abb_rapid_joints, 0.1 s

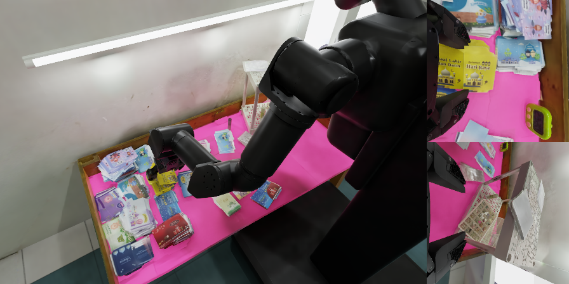R joints 58 -10 -3 -145 -7 26 3, 263 -217 206, 80 14 -58, 16 -99 -2, 82. L joints -8 25 3 -81 6 64 -18, 409 433 12, 34 3 -94, -2 -100 -4, 80. Camera -261 588 919, 59 -34 -73, -50 -86 0
T_ROB_R: MoveAbsJ [58.4,-9.6,-2.9,-144.8,-6.9,26.0,3.1], vmax, fine, tool0;
T_ROB_R: g_MoveTo 82.4;
T_ROB_L: MoveAbsJ [-8.1,24.9,3.1,-81.0,6.2,64.2,-17.7], vmax, fine, tool0;
T_ROB_L: g_MoveTo 79.7;

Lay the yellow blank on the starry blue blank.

T_ROB_L: MoveAbsJ [-8.1,25.0,3.2,-81.2,6.1,64.1,-17.5], vmax, fine, tool0;
T_ROB_L: g_MoveTo 71.6;
